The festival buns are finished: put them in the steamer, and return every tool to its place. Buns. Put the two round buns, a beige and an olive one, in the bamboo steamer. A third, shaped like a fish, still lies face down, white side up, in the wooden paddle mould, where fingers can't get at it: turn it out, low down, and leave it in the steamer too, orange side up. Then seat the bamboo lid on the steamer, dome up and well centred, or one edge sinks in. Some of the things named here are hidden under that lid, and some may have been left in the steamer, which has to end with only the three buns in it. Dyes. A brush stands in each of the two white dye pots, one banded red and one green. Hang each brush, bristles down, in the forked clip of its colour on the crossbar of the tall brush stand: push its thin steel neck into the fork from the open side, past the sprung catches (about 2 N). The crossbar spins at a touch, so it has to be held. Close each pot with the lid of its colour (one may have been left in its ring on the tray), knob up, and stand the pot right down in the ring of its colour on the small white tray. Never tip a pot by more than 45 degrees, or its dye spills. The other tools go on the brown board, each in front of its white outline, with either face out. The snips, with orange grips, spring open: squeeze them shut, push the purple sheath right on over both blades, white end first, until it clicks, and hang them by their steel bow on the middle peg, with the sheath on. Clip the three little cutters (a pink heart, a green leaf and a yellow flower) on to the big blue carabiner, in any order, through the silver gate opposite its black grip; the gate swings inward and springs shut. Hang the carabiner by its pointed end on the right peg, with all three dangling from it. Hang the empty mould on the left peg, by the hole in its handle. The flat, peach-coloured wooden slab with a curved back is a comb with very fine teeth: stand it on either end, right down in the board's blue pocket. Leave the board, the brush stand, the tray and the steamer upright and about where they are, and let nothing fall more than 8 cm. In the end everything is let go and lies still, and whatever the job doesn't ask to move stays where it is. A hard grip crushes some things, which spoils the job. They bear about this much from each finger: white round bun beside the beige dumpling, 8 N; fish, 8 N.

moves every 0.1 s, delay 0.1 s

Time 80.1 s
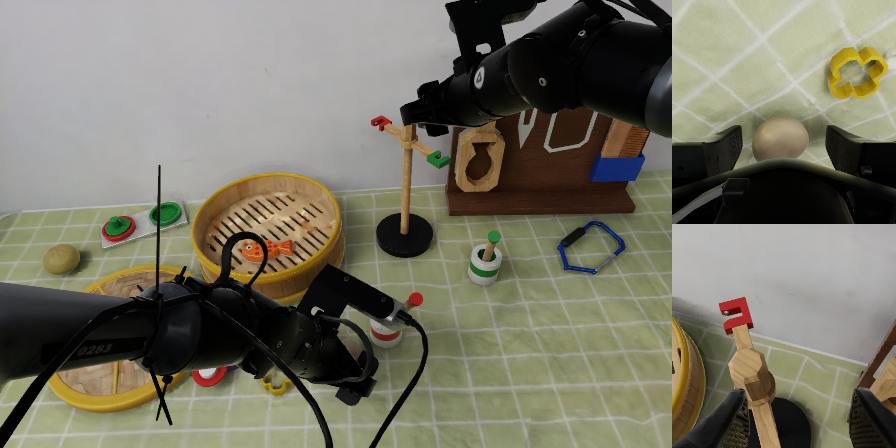C544 R525577376476565572595499533042 L493630327528589536421499562076

R489496492499495501500
R489495492499495501500
R491495493500496500500 L500500500499500500495
R494495494 L500500500499500500495
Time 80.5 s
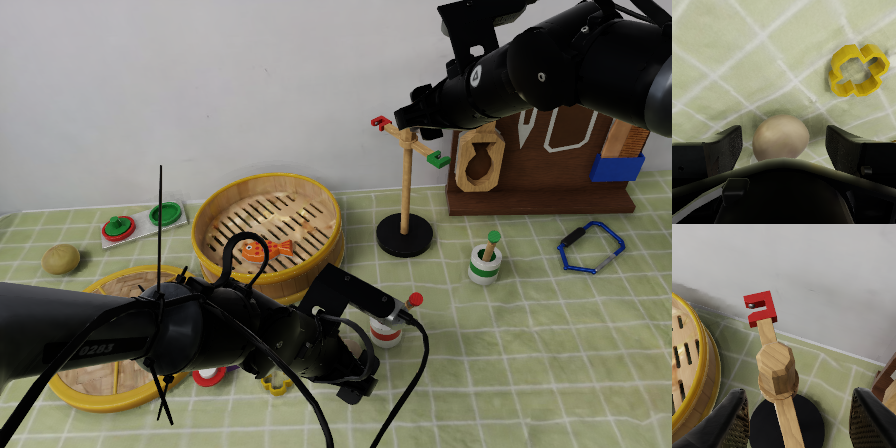C544 R522577374472565570593500537042 L493630327528589536421499562075

R496495495 L499500500499500500495
R497496496 L498501499499499500495
R497496496 L498501499499499500495
R497496496 L499501499499499501495
